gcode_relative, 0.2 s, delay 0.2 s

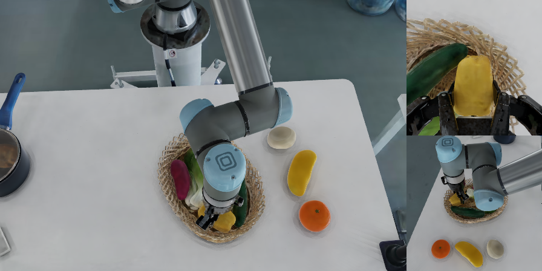R 575 407 46, 0 0 -100, 98 -22 0, 56. Camera 859 481 995, -44 -18 -88, -42 91 2

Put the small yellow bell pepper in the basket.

G91 G1 X-0.2 Y-0.2 Z15.4 A0.0 B0.0 C0.4 S70.8
